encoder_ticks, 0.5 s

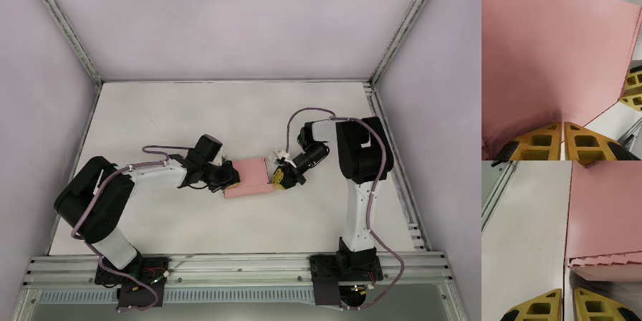R joints 10 126 74 -69 -54 -96, 259 -123 29, -44 74 -51, 87 21 -44, 6. L joints -38 98 49 -7 27 -57, 260 4 52, 11 -67 -74, 13 -73 68, 0. Camera -112 -3 852, 49 -1 -87, -1 -100 0
2161,3478,2891,1267,1436,957,6,1617,3165,2608,1974,2356,1401,0

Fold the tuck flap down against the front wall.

2152,3461,2855,1281,1411,1192,4,1615,3176,2612,1961,2350,1403,0
